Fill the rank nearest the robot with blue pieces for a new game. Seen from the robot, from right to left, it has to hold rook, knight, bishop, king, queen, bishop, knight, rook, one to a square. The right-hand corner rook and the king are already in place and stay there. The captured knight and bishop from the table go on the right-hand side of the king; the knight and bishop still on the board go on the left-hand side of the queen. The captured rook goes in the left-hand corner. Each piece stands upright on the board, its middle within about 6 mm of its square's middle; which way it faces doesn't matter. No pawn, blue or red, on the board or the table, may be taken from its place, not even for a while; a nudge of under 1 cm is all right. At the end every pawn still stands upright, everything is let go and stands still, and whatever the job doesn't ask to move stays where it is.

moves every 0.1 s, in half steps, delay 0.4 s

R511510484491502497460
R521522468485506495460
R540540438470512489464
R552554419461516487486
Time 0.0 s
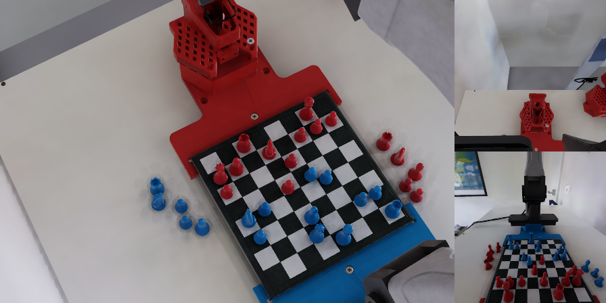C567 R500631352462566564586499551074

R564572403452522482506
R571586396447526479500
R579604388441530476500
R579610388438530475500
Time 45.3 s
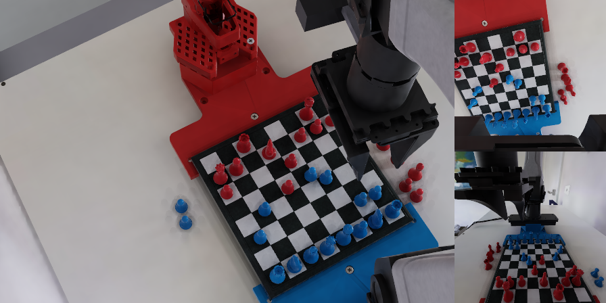C567 R538673316499600499595501531039

hold
hold
hold
hold
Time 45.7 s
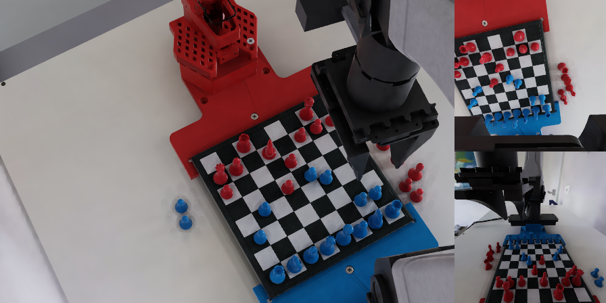C567 R538673316499600499595501531039

hold
hold
hold
hold
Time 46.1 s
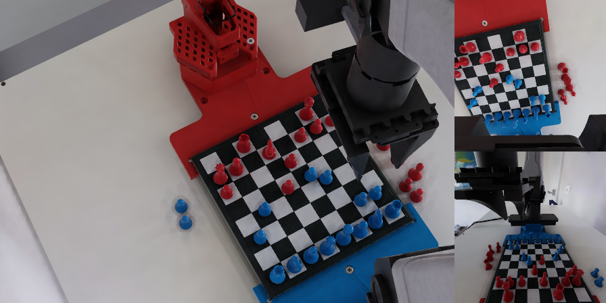C567 R538673316499600499595501531039

done
